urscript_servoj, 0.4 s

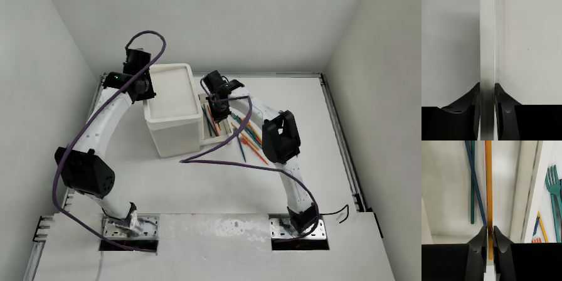R joints 35 132 118 -53 5 18, 428 -14 85, 36 14 -92, 28 -96 -4, 4. L joints -14 94 96 -50 -20 -20, 415 254 262, 69 18 -70, 25 -97 0, 15. Camera -175 12 950, 50 0 -87, 1 -100 0
servoj([0.6075, 2.3039, 2.0615, -0.9165, 0.0846, 0.3070]) # right
rq_move(243) # right
servoj([-0.2435, 1.6350, 1.6757, -0.8780, -0.3558, -0.3504]) # left
rq_move(212) # left

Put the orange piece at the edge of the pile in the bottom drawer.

servoj([0.6244, 2.3497, 1.9849, -0.8132, 0.1172, 0.3411]) # right
rq_move(255) # right
servoj([-0.2413, 1.6554, 1.6878, -0.8935, -0.3494, -0.3595]) # left
rq_move(255) # left
